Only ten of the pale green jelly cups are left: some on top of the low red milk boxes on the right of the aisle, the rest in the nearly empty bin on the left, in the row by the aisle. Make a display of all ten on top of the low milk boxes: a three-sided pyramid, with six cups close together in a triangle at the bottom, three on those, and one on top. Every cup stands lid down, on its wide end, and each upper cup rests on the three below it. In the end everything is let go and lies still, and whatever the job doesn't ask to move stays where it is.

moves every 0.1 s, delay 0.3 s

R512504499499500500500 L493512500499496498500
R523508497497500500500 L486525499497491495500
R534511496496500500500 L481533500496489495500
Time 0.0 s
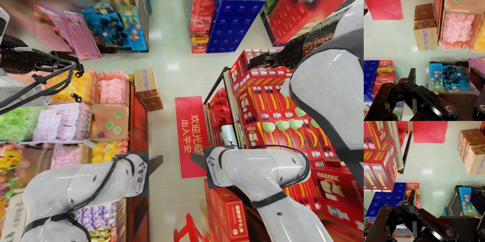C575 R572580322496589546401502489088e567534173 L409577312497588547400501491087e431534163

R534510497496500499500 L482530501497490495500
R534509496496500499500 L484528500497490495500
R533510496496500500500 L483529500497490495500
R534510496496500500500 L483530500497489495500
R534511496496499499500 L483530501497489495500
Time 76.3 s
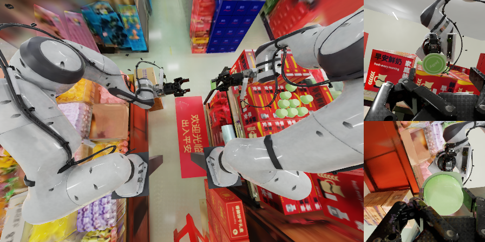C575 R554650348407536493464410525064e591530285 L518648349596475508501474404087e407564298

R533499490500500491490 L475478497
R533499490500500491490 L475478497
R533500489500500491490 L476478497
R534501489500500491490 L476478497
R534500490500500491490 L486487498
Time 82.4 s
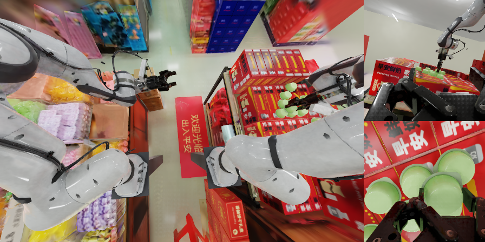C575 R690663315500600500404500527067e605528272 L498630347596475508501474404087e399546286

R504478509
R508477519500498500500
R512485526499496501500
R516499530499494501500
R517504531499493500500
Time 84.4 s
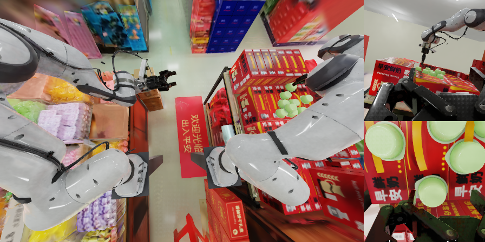C575 R711658357500600500400500496088e619557287 L498630347596475508501474404087e399546286

R503501506499498500500
R504502506
R504501507
R502500504
hold
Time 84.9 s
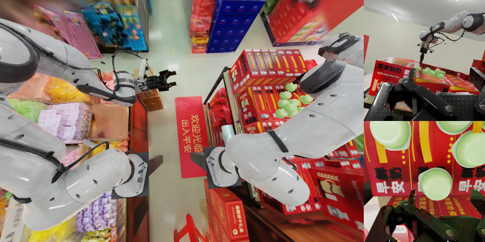C575 R713659361500600500400500493088e621563289 L498630347596475508501474404087e399546286

hold
hold
R500511499
R500521499
R501525500
R501520500
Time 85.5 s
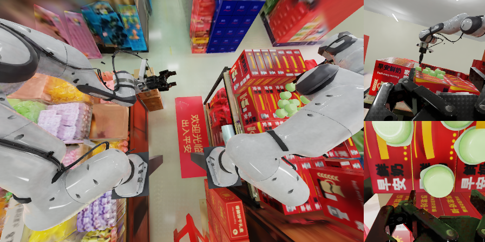C575 R714659362500600499400500493088e622567289 L498630347596475508501474404087e399546286

R501511501
R501510501
R501510501
R501509501
R501504500501499500460
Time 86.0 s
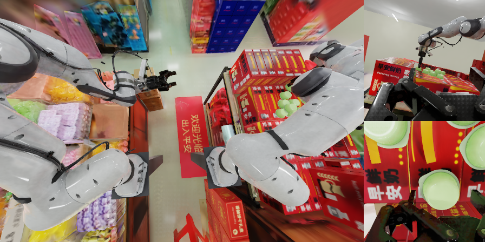C575 R714669362500600499400500493088e623571290 L498630347596475508501474404087e399546286

R500501501501499500460
R500499500500500500460
R499499500500500500460
R499499500500500500460
R500499500500500500460
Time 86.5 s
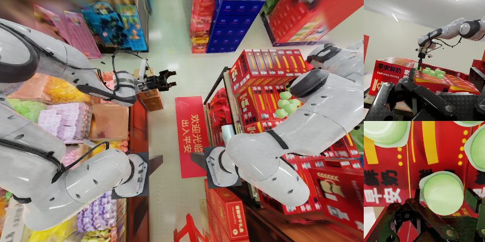C575 R714672362500600500400500492069e623573290 L498630347596475508501474404087e399546286

R499487498500500500460
R498476496
R492468485
R488470476
R485481471
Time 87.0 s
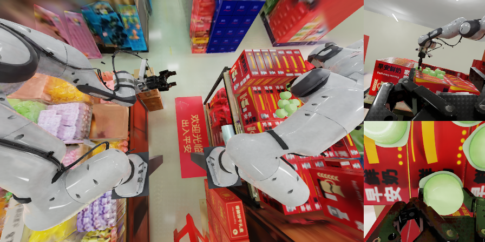C575 R714669362500600500400500492064e623570289 L498630347596475508501474404087e399546286

R485487471
R485492471
R485491471
R486490473
R488492477
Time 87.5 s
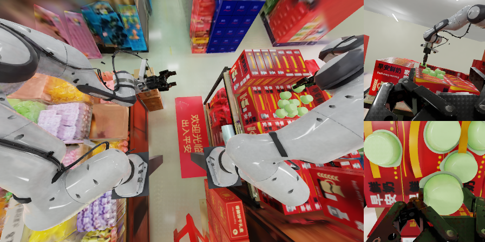C575 R708657350499600500400499492064e617549284 L498630347596475508501474404087e399546286

R491495482
R496498490
R497497492
R497497492
R495496490
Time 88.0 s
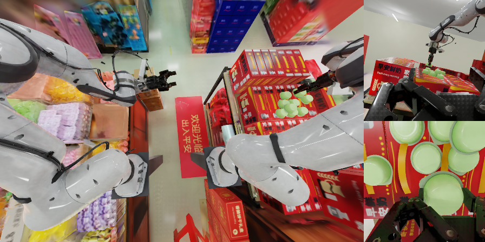C575 R701653338500600500400500492064e611537278 L498630347596475508501474404087e399546286

R496497492
R497498493
R498498493
R498497493
R498497494
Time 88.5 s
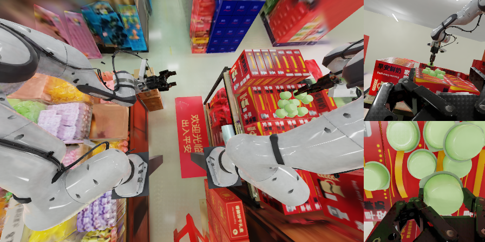C575 R700652335500600500400500492064e609534276 L498630347596475508501474404087e399546286

R499499497
hold
hold
hold
R501510499
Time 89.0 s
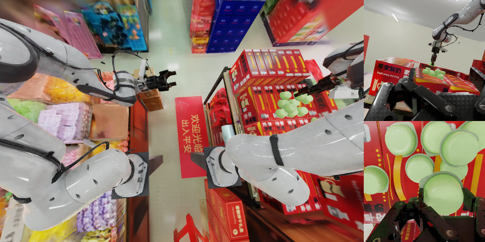C575 R698651333500600500400500492064e609532275 L498630347596475508501474404087e399546286

R501520500
R501524500
R501519502
R500511502
R500509501
R500509501
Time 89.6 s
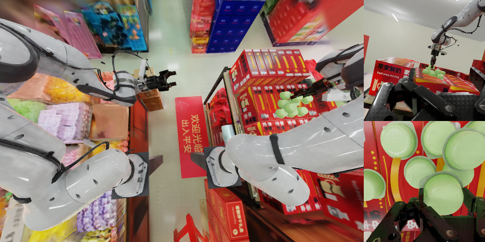C575 R699658332500600499400500492064e610535277 L498630347596475508501474404087e399546286

R500507501
R500505502
R500505501
R500503501501500500524
R501502501501500500524
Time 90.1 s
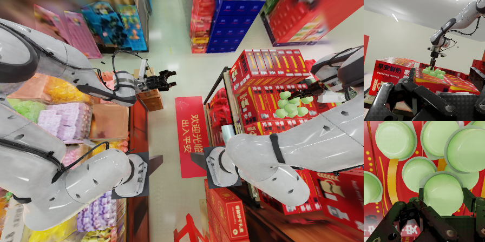C575 R699662332500600499400500492064e611537278 L498630347596475508501474404087e399546286

R500500501501500501524
R499500501500500501516
R502487501500500501506
R504475502
R510472501500507500500
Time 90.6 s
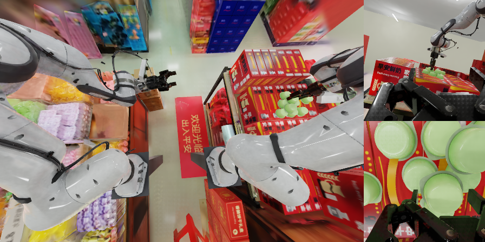C575 R699663332500600500400500492088e611537278 L498630347596475508501474404087e399546286

R515479500500514500500
R519494501499517500500
R518499503500518501500
R518501504500519501500
R518501503500519501500
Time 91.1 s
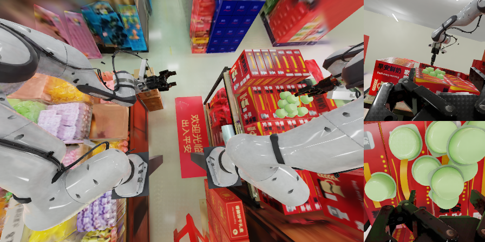C575 R705653333501600500400501509088e612536277 L498630347596475508501474404087e399546286

R518503503499518500500
R518505503500519500500
R518505503500519500500
R518504502500519501500
R518503503500519501500
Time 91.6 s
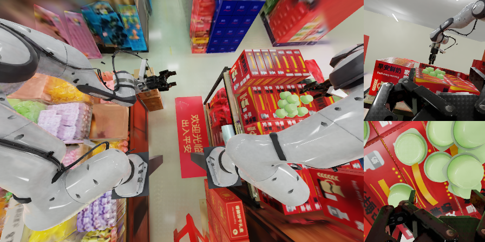C575 R713654334500600500408500539088e616543280 L498630347596475508501474404087e399546286

R518504503500519500500
R518504503500519500500
R518504503500518501500
R518504503500518501500
R519504503500519501500
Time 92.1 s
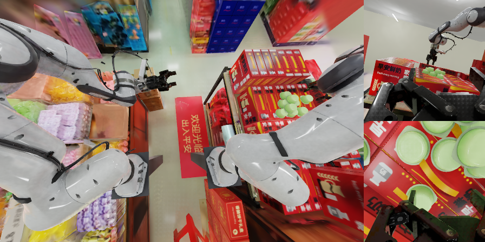C575 R723656335501600500430500572088e621553282 L498630347596475508501474404087e399546286

R516504503500517500500
R514503503500514500500
R511502502500512500500
R506501501500507501500
R505501501500505501500
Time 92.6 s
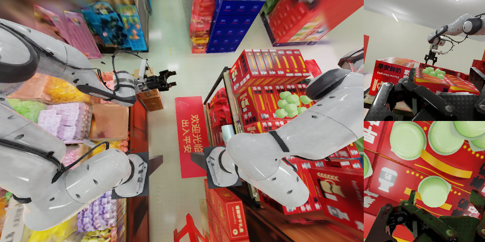C575 R731658336501600500456500590088e626564283 L498630347596475508501474404087e399546286

R506502501500507500500
R508502501500508500500
R507503501500507500500
R507501501500507501500
R504501501500505501500
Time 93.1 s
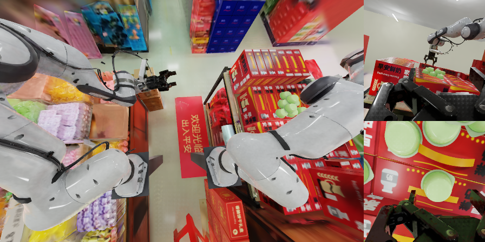C575 R735658337500600500469500595088e629571282 L498630347596475508501474404087e399546286

R502501500
hold
hold
hold
R499510501
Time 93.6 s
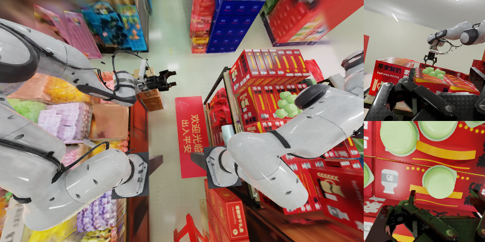C575 R737659337500600500475500597088e632578280 L498630347596475508501474404087e399546286

R499521501
R500525501
R501521501
R501512501
R501510501
R501510501
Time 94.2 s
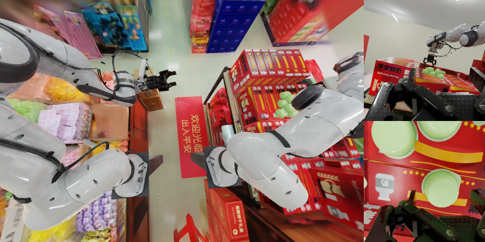C575 R736667337500600499475501597088e632581281 L498630347596475508501474404087e399546286

R501508501
R500504501501500500460e500500500
R500502500501500500460e499498501
R500501500500500500460
R500500500500500500460
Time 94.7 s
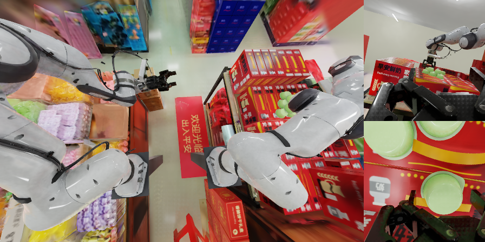C575 R736671337500600500475500597086e633585280 L498630347596475508501474404087e399546286

R500500501500500500460
R500500500500500500460
R498488498500500500460
R496476497
R486467490500505500490
